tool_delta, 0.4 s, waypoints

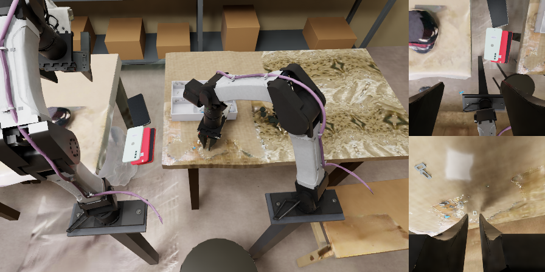R 22 758 463, 0 100 -1, 93 0 -36, 16. L -340 473 498, -5 88 47, 100 1 8, 87. Camera 777, 1 83 55, 100 -1 0

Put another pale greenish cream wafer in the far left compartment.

R499502509499500500501 L500500500500500500501
